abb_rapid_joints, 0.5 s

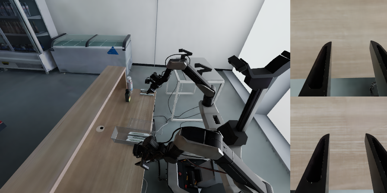R joints -19 137 -71 -24 12 -10, 503 -474 104, 65 -1 -76, -5 -100 -2, 30. L joints -18 133 -64 -31 12 -9, 500 204 136, 71 -4 -70, -6 -100 0, 33. Camera 422 538 864, 8 -78 -62, -99 -11 0
T_ROB_R: MoveAbsJ [-18.7,137.1,-70.9,-23.5,12.4,-10.4], vmax, fine, tool0;
T_ROB_R: g_MoveTo 29.9;
T_ROB_L: MoveAbsJ [-18.3,132.9,-64.1,-30.8,11.9,-9.0], vmax, fine, tool0;
T_ROB_L: g_MoveTo 33.2;

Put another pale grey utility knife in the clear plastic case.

T_ROB_R: MoveAbsJ [-26.1,141.4,-79.3,-18.3,17.1,-15.5], vmax, fine, tool0;
T_ROB_R: g_MoveTo 35.0;
T_ROB_L: g_MoveTo 33.7;
